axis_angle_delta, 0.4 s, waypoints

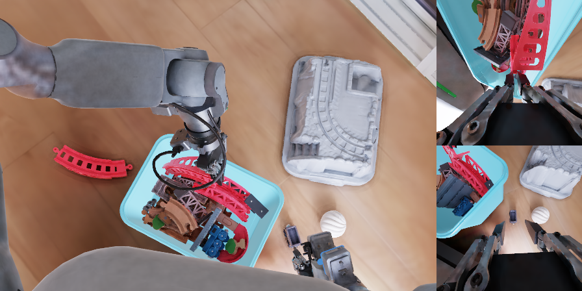R 195 -169 132, 41 21 -89, 45 -89 0, 44. L 300 32 155, -41 -26 -87, 91 -19 -37, 8. Camera 107 4 1203, 25 4 -97, 17 -99 0

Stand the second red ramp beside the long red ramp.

right position: -0.1 0.0 1.6; rotation: 0.66 -0.33 -0.67 0.1; gripper: 4.5
left position: -0.5 0.1 4.0; rotation: -0.92 -0.03 0.40 0.2; gripper: 0.0
